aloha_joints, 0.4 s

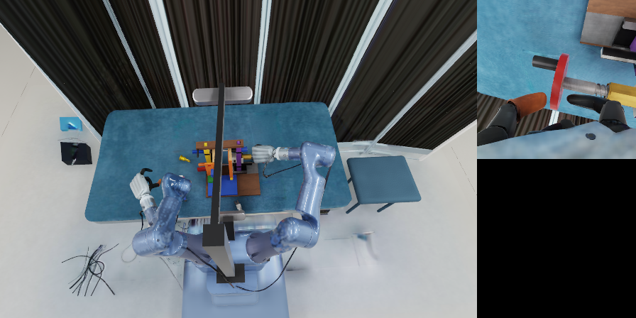R joints 82 -62 -36 -77 -104 68 -16, 446 -172 179, 49 -18 -85, -3 98 -22, 23, tips 3 102 109, -8 123 134, -13 79 74, -29 85 66, -47 88 59. L joints -83 -118 53 -118 -46 114 -90, 352 346 189, 69 -53 -50, 70 68 24, 52, tips 0 94 122, 14 142 136, 23 76 91, 36 82 75, 55 87 71. Camera -157 -29 1265, 47 -2 -88, -5 -100 -1
[-1.456, -2.067, 0.929, -2.062, -0.807, 1.984, -1.569, 0.50, 0.000, 0.094, 0.122, 0.014, 0.142, 0.136, 0.023, 0.076, 0.091, 0.036, 0.082, 0.075, 0.055, 0.087, 0.071, 1.439, -1.077, -0.635, -1.337, -1.820, 1.184, -0.288, 0.22, 0.003, 0.102, 0.109, -0.008, 0.123, 0.134, -0.013, 0.079, 0.074, -0.029, 0.085, 0.066, -0.047, 0.088, 0.059]

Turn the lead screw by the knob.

[-1.456, -2.067, 0.929, -2.062, -0.807, 1.984, -1.569, 0.54, 0.000, 0.095, 0.122, 0.014, 0.141, 0.136, 0.023, 0.076, 0.091, 0.036, 0.082, 0.076, 0.055, 0.087, 0.071, 1.422, -0.958, -0.647, -1.443, -1.828, 1.267, -0.238, 0.36, 0.003, 0.101, 0.110, -0.008, 0.125, 0.134, -0.013, 0.079, 0.074, -0.029, 0.085, 0.066, -0.047, 0.088, 0.059]
